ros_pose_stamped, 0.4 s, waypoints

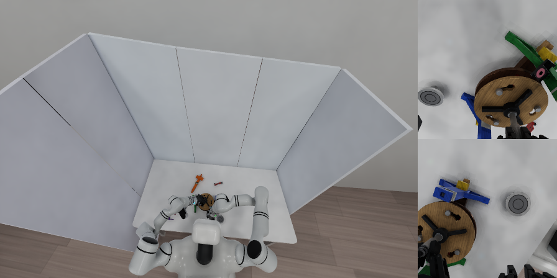R 218 -16 140, -3 22 -98, -90 -43 -6, 19. L 355 19 126, 34 -47 -81, 81 58 0, 15. Camera -51 -41 1334, 63 2 -77, 2 -100 -2
right_pose: {position: {x: 0.2177, y: -0.0160, z: 0.1396}, orientation: {x: -0.843, y: 0.526, z: 0.073, w: 0.084}}
right_gripper: {position: 0.0185}
left_pose: {position: {x: 0.3547, y: 0.0195, z: 0.1258}, orientation: {x: 0.435, y: 0.847, z: -0.139, w: 0.272}}
left_gripper: {position: 0.0146}

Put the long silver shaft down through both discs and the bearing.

right_gripper: {position: 0.0189}
left_pose: {position: {x: 0.3514, y: 0.0294, z: 0.1256}, orientation: {x: 0.349, y: 0.886, z: -0.108, w: 0.285}}
left_gripper: {position: 0.0000}
